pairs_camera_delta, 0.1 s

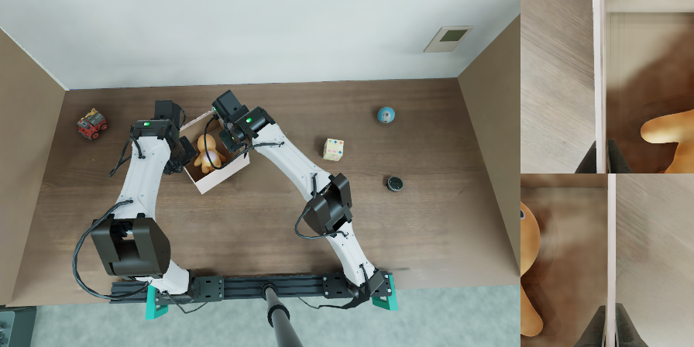R -78 -112 835, -23 -2 97, 82 -55 18, 2. L -237 -31 803, -8 23 97, 81 -55 20, 2. Camera 903, 0 -33 -94

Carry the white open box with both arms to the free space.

R: position x=+0 y=-4 z=-9 rotation rx=+0.5 ry=-0.7 rz=+0.2 grip=-2 | L: position x=-2 y=-7 z=-4 rotation rx=+0.9 ry=-0.9 rz=+0.3 grip=-2
